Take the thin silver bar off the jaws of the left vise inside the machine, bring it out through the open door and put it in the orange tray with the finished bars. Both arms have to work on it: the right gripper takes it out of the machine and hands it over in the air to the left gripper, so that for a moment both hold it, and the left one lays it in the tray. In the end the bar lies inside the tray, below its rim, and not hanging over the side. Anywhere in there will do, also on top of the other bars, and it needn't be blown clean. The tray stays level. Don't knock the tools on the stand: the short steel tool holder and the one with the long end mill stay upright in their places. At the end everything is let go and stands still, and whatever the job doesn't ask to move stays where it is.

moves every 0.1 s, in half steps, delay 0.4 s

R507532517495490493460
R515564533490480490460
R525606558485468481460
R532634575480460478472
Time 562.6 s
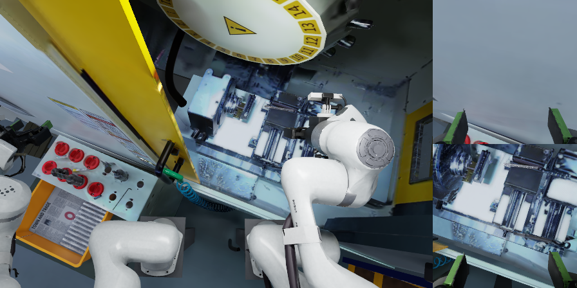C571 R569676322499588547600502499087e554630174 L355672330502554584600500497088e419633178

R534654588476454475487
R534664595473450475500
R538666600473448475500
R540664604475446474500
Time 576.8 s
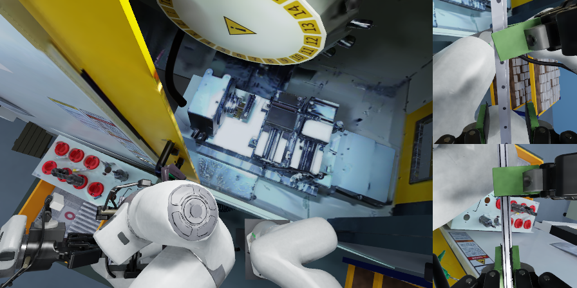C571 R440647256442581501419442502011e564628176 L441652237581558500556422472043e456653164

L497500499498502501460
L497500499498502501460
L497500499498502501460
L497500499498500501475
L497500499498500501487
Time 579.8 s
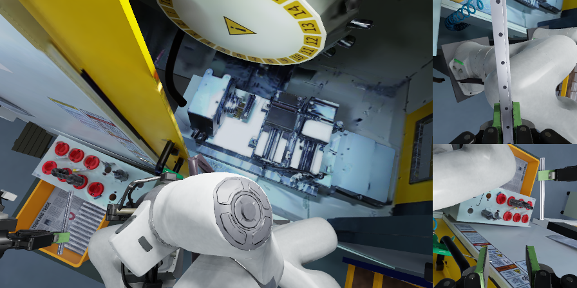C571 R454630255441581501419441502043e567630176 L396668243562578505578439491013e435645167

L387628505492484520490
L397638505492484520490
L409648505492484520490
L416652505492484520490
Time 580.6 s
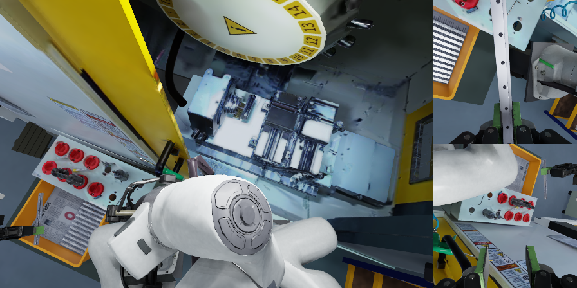C571 R454630255442581501419442502043e567629176 L356704245536593507592463511013e425644169

L426656509490478521490
L426654509491476518490
L427654507491476518490
L426652505491476518490
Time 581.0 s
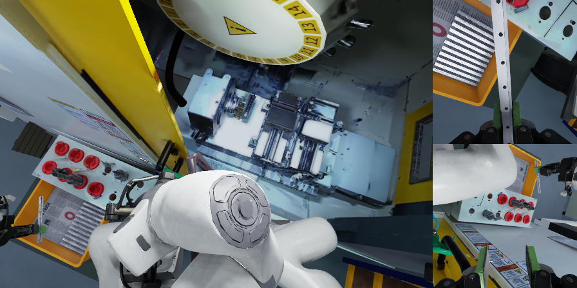C571 R454629255442582501418442502043e567628177 L342726245523597506595476518013e420645169

L429644503491476518490
L433638502491476516490
L450628501495480511490
L464622501496482508490
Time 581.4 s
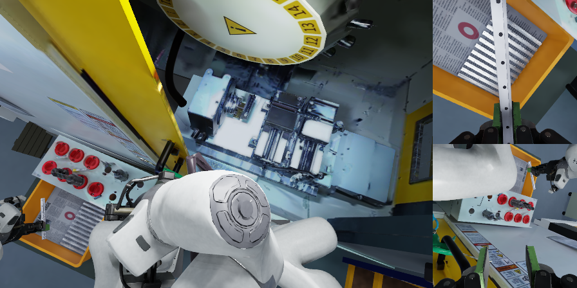C571 R454629255442582501418442502043e567628177 L329749246510599503596490526013e411647172

L480612499499486503490
L492606503503486501490
L502576506503488498490
L507552510505488497490
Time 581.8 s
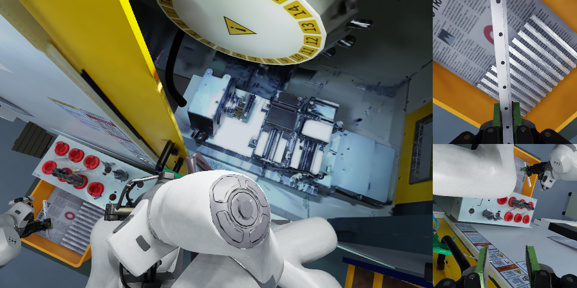C571 R454629255442582501418442502043e567628177 L319768246501600499595500532013e400651175

L508532512508488497490
L507524510508488497490
L508522509508488497490
L510522508507488495490
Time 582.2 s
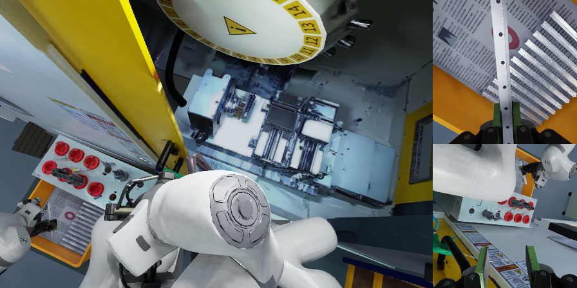C571 R454629255442582501418442502043e567628177 L317778245499600497594502533013e395654177

L511522509505492497490
L507516507505494497490
L505510504
hold
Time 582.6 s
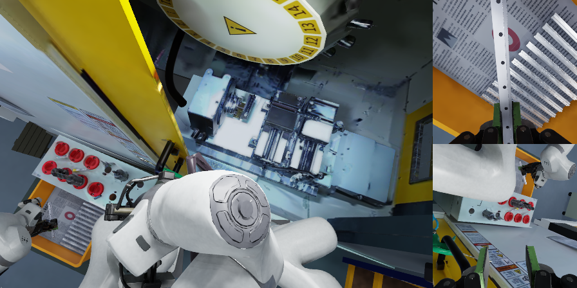C571 R454629255442582501418442502043e567628177 L317779246500600498594501535013e394656177

L501498494
L502494492
L503494493
L503494493
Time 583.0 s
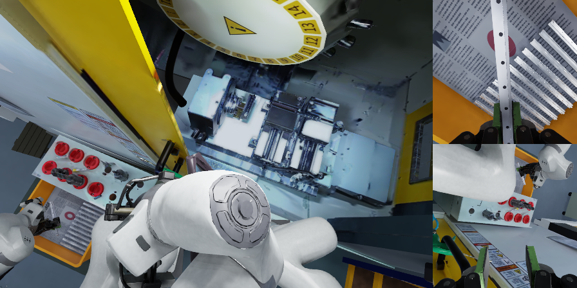C571 R454629255442582501418442502043e567628177 L318782248501600501593499538013e394659176

L502494496
L502494496
L501494497
L503494498
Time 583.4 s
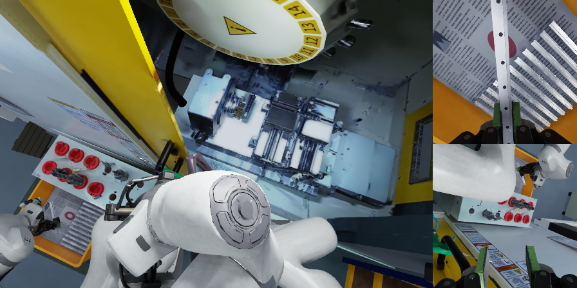C571 R454629255442581501419442502043e567628177 L318782247501600501592499538013e394659175

L503496498
L503496498
L503498498
L503498498
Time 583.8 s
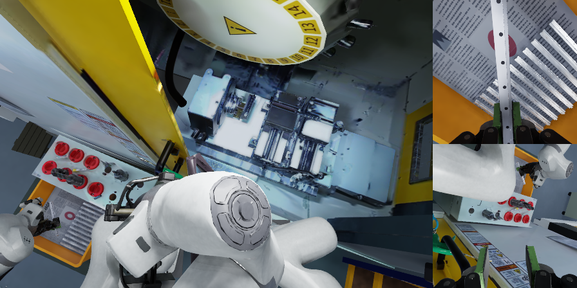C571 R454629255442581501419442502043e567629177 L318782247501600500592499538013e394659175

L488518504
L474540508
L453566516
L435588525
L426602537
L426610544
L441610541507498500490
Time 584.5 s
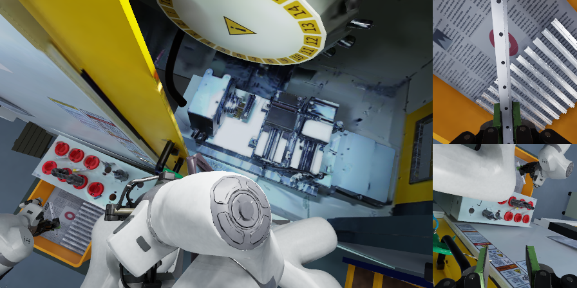C571 R454629255442581501419442502043e567629177 L317783246501600498593500538013e392661177

L456608535507498500490
L469598526507498500490
L479588519507498500490
L482572517507498500490
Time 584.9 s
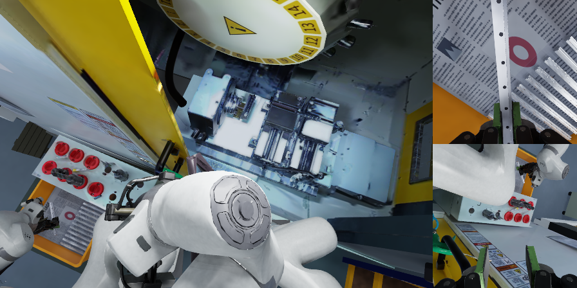C571 R454629255442581501419442502043e567629177 L309794248501600496593501537013e385667181

L484560516506498501490
L484544516
L484534516
L484526516
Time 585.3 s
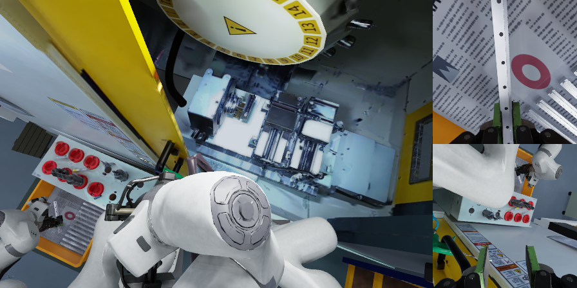C571 R454629255442581501419442502043e567629177 L307805249501600497593500537013e381675183

L484524516
L489522515
L494518512
L497510507503500501520
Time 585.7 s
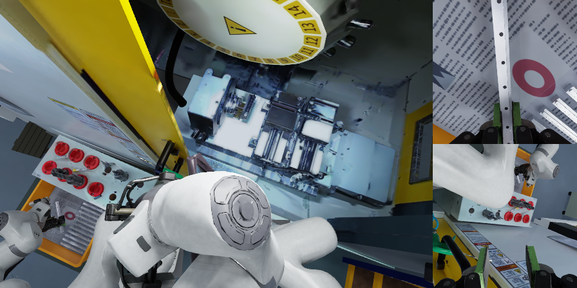C571 R454629255442581501419442502043e567629177 L306807249501600498593500538013e380678184

L498502501503500501520
L499498496500500500520
L501494494500500500510
L504494495
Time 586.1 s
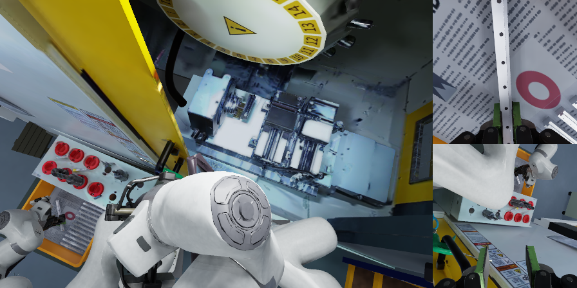C571 R454629255442581501419442502043e567629177 L305810252501600499593500537013e378680185

L505494497
L505494497
L505494497
L505494497
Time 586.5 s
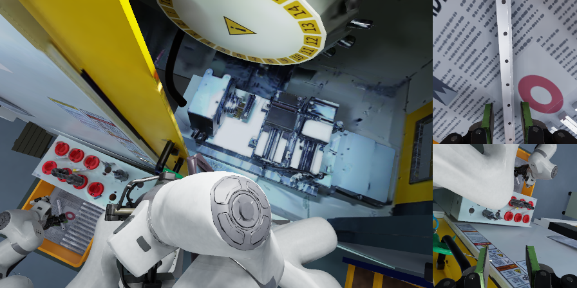C571 R454629255442581501419442502043e567629177 L304811252501600500593500538033e378681185

L505494497
L504494499
L504494499
L504494502
L503496501
L503496498
L502498496
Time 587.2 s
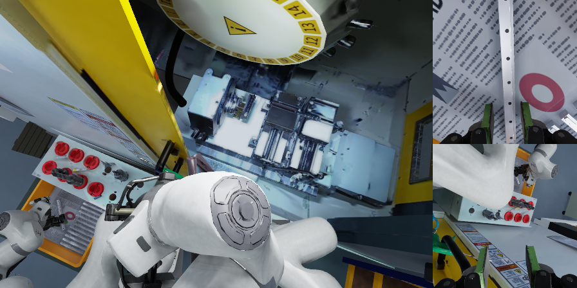C571 R454629255442581501419442502043e567629177 L304811251501600500592500538033e378681185

L502498496
hold
hold
L500466500
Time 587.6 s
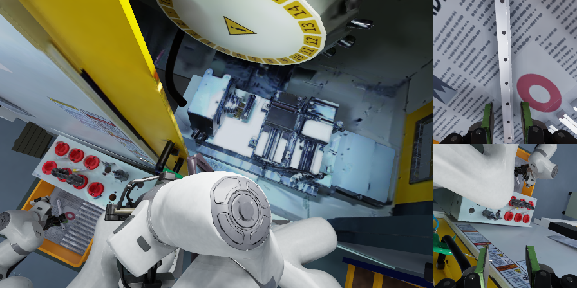C571 R454629255442581501419442502043e567629177 L305810252501600500593499538033e379680185

L500432500
L502388499
L507356495
L513336494
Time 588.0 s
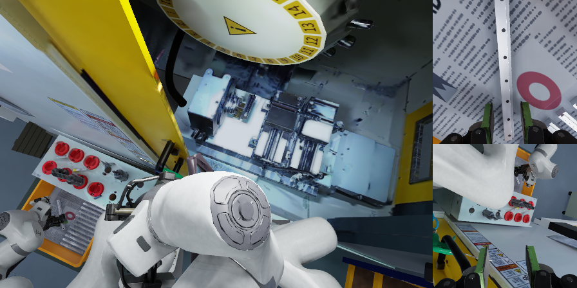C571 R454629255442581501419442502043e567629177 L305810251500600500593500537033e379678184

L517326493
L518378495
L518432495
L517480500500498493500
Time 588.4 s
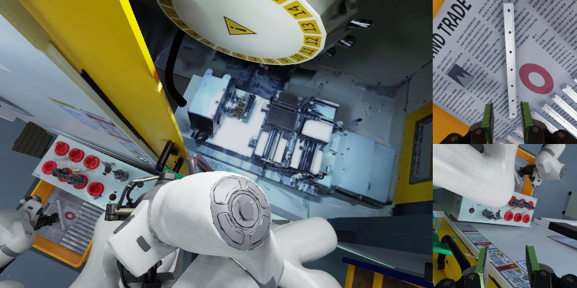C571 R454629255442581501419442502043e567629177 L303792252498600501593501537033e383670182

L516502509504498492500
L511508512504496492500
L507506510505496494500
L503506508505496494500
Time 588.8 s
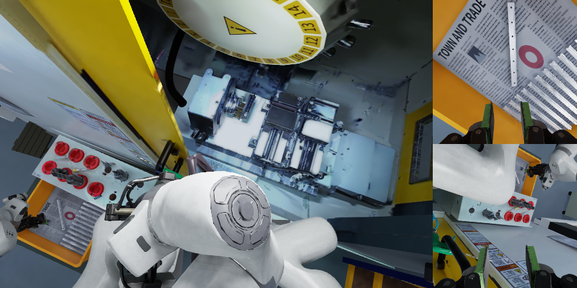C571 R454629255442581501419442502043e567629177 L303775250497600497593504536033e387659181

L500504507
L496504505
L492502503
L489502502
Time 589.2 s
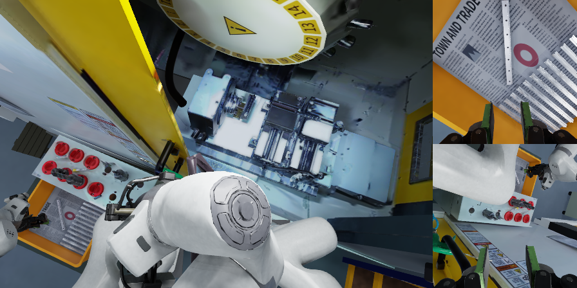C571 R454629255442581501419442502043e567629177 L305776251500600499593501537033e387658182

L492502503
L493502505
L496502505
L499502506
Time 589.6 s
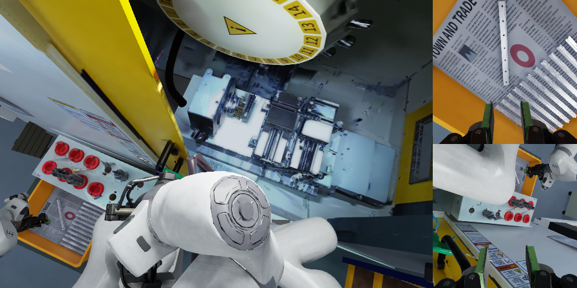C571 R454629255442581501419442502043e567629177 L306776251501600499593499538033e387658181

hold
hold
hold
hold
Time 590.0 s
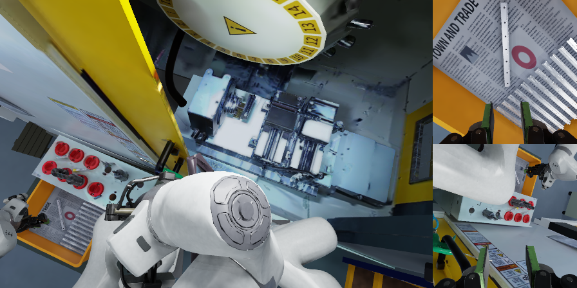C571 R454629255442581501419442502043e567629177 L305776251501600501592499538033e387659181

hold
hold
hold
hold
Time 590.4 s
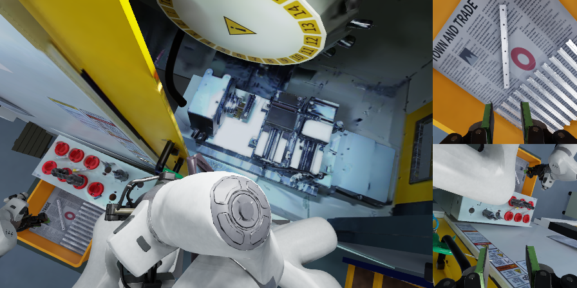C571 R454629255442581501419442502043e567629177 L305777252501600501593499538033e387660181

hold
hold
hold
hold
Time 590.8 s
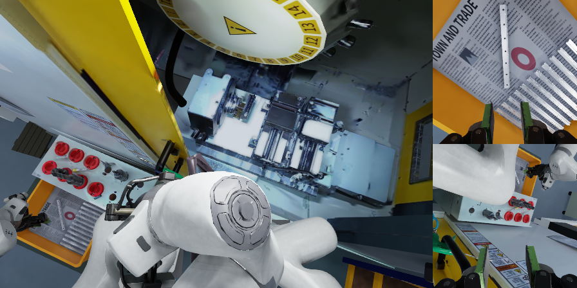C571 R454629255442581501419442502043e567629177 L305777252501600501593499538033e387660182

hold
hold
hold
hold
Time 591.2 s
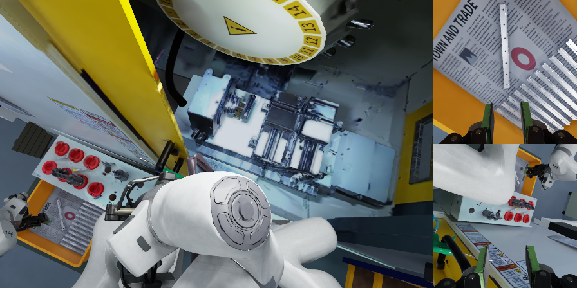C571 R454629255442581501419442502043e567629177 L305777252501600501593499538033e387660182

hold
hold
hold
hold
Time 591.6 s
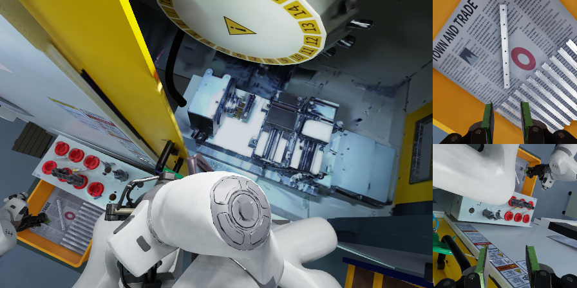C571 R454629255442581501419442502043e567629177 L305777252501600501593499538033e387660182

done
